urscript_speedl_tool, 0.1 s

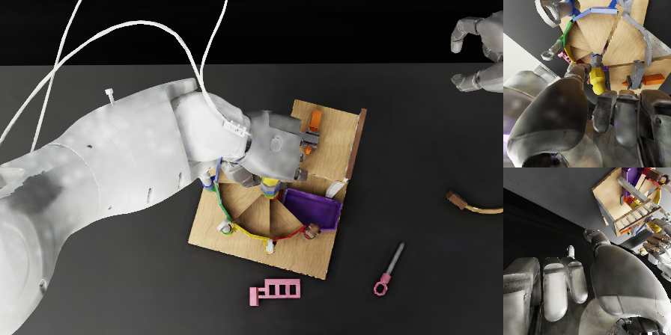R 308 780 317, -26 97 2, -8 0 -100, 36, tips -51 -71 197, -48 -117 197, -26 -77 96, -8 -80 90, 10 -86 79. L 29 823 159, 0 100 1, 97 -1 22, 32, tips -48 75 194, -46 115 195, -25 79 99, -6 81 93, 14 87 84. Camera 1030, 0 98 20, 100 0 0

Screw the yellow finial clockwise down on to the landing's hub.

speedl(in_tool([0.000, 0.000, 0.000, 0.00, 0.00, 0.00]), a=5) # right
rq_move(153) # right
set_thumb([0.000, 0.000, 0.000]) # right
set_index([0.000, 0.000, 0.000]) # right
set_middle([0.000, 0.000, 0.000]) # right
set_ring([0.000, 0.000, 0.000]) # right
set_little([0.000, 0.000, 0.000]) # right
speedl(in_tool([0.003, -0.001, -0.003, 0.00, 0.01, -1.13]), a=5) # left
rq_move(163) # left
set_thumb([0.000, 0.000, 0.000]) # left
set_index([0.000, 0.000, 0.000]) # left
set_middle([0.000, 0.000, 0.000]) # left
set_ring([0.000, 0.000, 0.000]) # left
set_little([0.000, 0.000, 0.000]) # left
